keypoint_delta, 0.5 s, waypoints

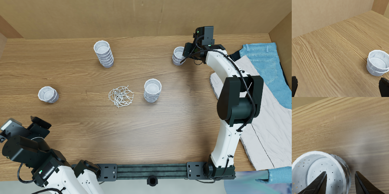R 230 712 508, -14 80 58, 97 24 -10, 31. L -450 605 90, -75 39 54, 59 0 81, 91. Camera 801, 1 94 33, 100 -1 0

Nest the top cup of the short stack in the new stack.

R500510499496499500504502499 L500500500503500504497500497
